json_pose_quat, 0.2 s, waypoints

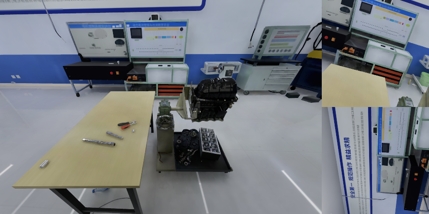R 107 -494 620, 99 1 15, 15 -1 -99, 72. L 302 436 603, 99 0 12, -3 -95 30, 72. Base. Head 0 32. Camera 96 1 635, 85 0 -53, 0 -100 -1
{"right": {"position": [0.107, -0.494, 0.620], "rotation": [0.535, -0.468, 0.457, -0.535], "gripper": 0.072}, "left": {"position": [0.302, 0.436, 0.603], "rotation": [0.113, 0.655, 0.103, 0.740], "gripper": 0.072}, "base": [0.000, 0.000, 0.000], "head": [0.000, 0.559]}

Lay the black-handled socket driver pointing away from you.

{"left": {"position": [0.302, 0.437, 0.603], "rotation": [0.114, 0.655, 0.103, 0.740]}, "base": [0.012, -0.008, -0.039]}
